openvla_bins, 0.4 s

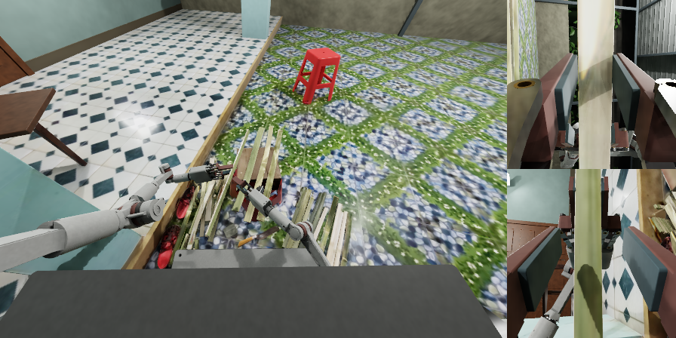R -69 60 745, -65 -46 60, 23 64 73, 45. L -104 1 802, 97 -17 -16, -23 -64 -73, 25. Base. Camera 1094, 2 -62 -79

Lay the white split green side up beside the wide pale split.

119 128 130 128 128 128 150 128 126 127 128 128 127 25 128 128 128
